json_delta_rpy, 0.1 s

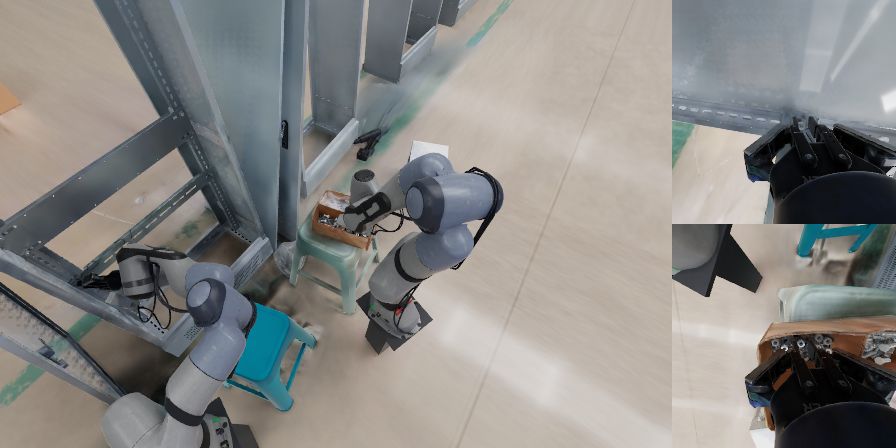R 291 -456 63, -3 4 -100, 85 53 -1, 23. L 658 512 124, 50 86 -11, -5 15 99, 26. Camera -227 20 1208, 44 -31 -84, -58 -82 0

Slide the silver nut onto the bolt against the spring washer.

{"right": {"position": {"x": 0.0, "y": -0.3, "z": 0.5}, "grip": 0.26}}
